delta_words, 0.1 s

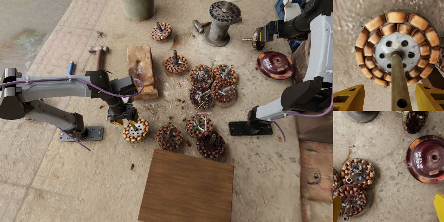R 435 541 572, -2 88 48, 100 0 4, 93. L -163 738 289, 23 93 -27, 97 -24 -1, 49. Camera 844, 0 91 42, 100 0 0

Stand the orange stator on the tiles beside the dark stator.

L right 13 down 15 away 1 tipaway 1 ccw 2 tipright 1 close 3
